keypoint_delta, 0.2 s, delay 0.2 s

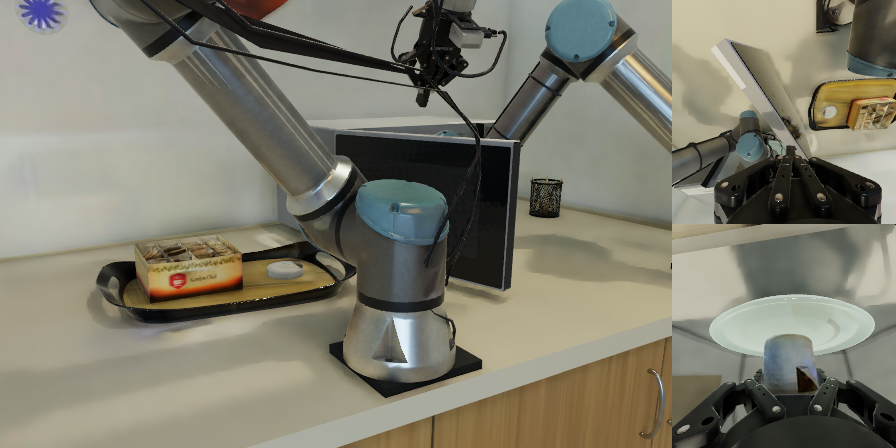R 107 247 1469, -40 38 83, -90 0 -43, 81. L 155 26 1079, -17 87 47, -94 0 -34, 0. Camera 372, 0 23 97, 100 0 0

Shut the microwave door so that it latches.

R504498492505500502494500497 L500500500
